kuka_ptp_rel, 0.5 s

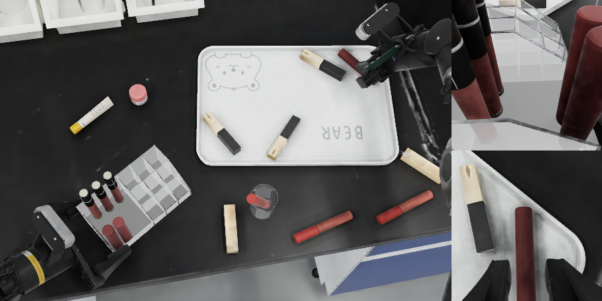R joints -15 135 -106 30 48 -65, 545 -366 57, 47 25 -85, 56 -83 6, 23. L joints 10 118 -28 73 -63 -9, 312 167 27, 47 -78 -41, -85 -52 1, 93. Camera 0 8 968, 41 -7 -91, -17 -99 0

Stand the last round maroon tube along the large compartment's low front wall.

R: PTP_REL {A1 -0.11, A2 4.00, A3 -1.45, A4 0.19, A5 0.47, A6 -0.24}
R: GRIP(29.0)
L: GRIP(82.9)
